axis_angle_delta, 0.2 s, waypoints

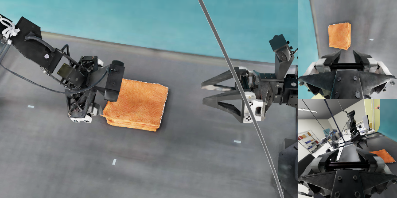R -42 -190 287, -14 99 -2, 92 13 -36, 66. L 42 70 115, 36 -31 -88, -93 -3 -37, 44. Camera -748 -206 1027, 66 13 -74, 20 -98 0

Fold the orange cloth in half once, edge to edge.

right position: 0.0 0.0 0.0
left position: 0.5 -2.8 -1.6; rotation: 0.62 -0.73 0.30 9.6; gripper: 3.9
